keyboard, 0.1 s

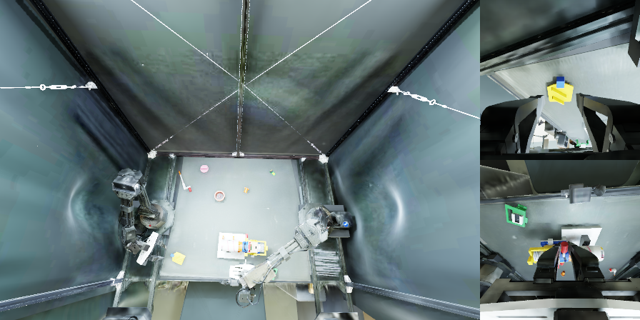R 61 1108 -49, -1 99 14, -100 -3 9, 12. L -369 1185 14, 47 87 -18, 36 0 93, 38. Camera 1252, 3 90 43, 100 -3 0

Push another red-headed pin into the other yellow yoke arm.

R> d1 f5 x12
